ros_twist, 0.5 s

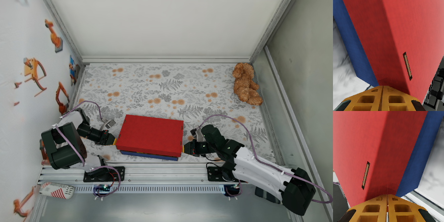R 95 -87 91, 7 80 -60, 5 -60 -80, 0. L 132 250 89, -14 -77 -62, -21 -59 78, 0. Camera -179 -1 946, 50 0 -87, 0 -100 0

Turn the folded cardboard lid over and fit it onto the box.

right_twist: {linear: {x: -0.009, y: 0.000, z: -0.007}, angular: {x: 0.00, y: 0.02, z: 0.01}}
right_gripper: {position: 0.000}
left_twist: {linear: {x: -0.006, y: 0.001, z: -0.009}, angular: {x: 0.01, y: 0.01, z: 0.00}}
left_gripper: {position: 0.000}
